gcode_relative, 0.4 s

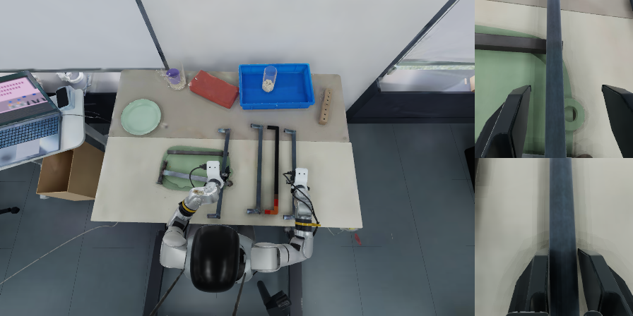R 319 -301 14, 70 -1 -72, -2 -100 0, 19. L 330 24 90, 78 -16 -61, -4 -98 21, 49. Camera 74 -50 1030, 30 1 -95, 5 -100 0

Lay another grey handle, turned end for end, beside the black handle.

T1 G91 G1 X0.6 Y-0.8 Z1.3 A0.0 B0.0 C0.0 S45.4
T2 G91 G1 X-5.1 Y-1.4 Z-21.5 A0.7 B5.3 C-0.8 S49.7
